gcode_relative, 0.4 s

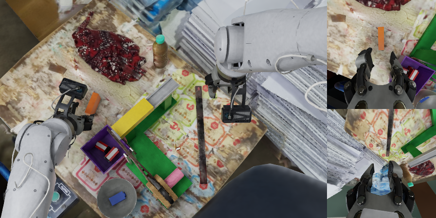R 362 -312 183, 0 0 -100, 63 78 0, 38. L 588 18 77, 34 -47 -82, -84 -53 -5, 45. Camera 205 23 998, 25 -21 -95, -64 -77 0

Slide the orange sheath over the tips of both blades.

T1 G91 G1 X0.0 Y0.0 Z0.0 A0.0 B0.0 C0.0 S38.6
T2 G91 G1 X3.5 Y-3.5 Z-7.0 A0.0 B-0.1 C0.5 S41.5
